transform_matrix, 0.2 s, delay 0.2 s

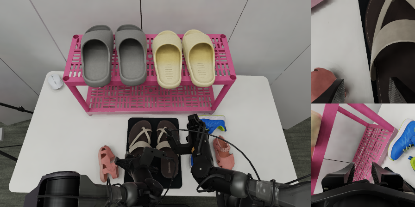R 269 -155 217, 88 -6 -47, -45 -40 -80, 35. L 172 75 97, 63 32 -71, -13 -86 -50, 41. Camera 2 -3 866, 46 -1 -89, 0 -100 1
right matrix: 0.135 -0.450 0.883 0.269 -0.916 -0.397 -0.063 -0.155 0.378 -0.800 -0.466 0.217; gripper: 0.035
left matrix: 0.764 -0.130 0.632 0.172 -0.407 -0.857 0.316 0.075 0.500 -0.499 -0.708 0.097; gripper: 0.041

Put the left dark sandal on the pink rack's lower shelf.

right matrix: 0.153 -0.425 0.892 0.272 -0.908 -0.416 -0.043 -0.157 0.390 -0.804 -0.450 0.226; gripper: 0.036
left matrix: 0.734 -0.144 0.664 0.173 -0.459 -0.826 0.328 0.067 0.501 -0.545 -0.672 0.091; gripper: 0.040
